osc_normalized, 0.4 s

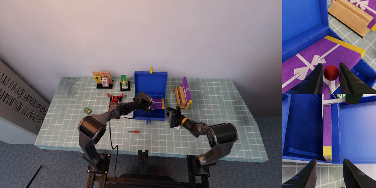R 301 -130 100, 69 58 -43, 54 -2 84, 32. L 350 -2 124, 47 -65 -60, -69 -69 21, 19. Camera -126 20 1053, 50 3 -86, 2 -100 -2

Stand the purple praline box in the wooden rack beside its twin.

[0.027, 0.039, -0.028, 0.000, 0.000, 0.000, 0.37, 0.014, 0.015, 0.002, 0.010, -0.014, 0.003, 0.89]
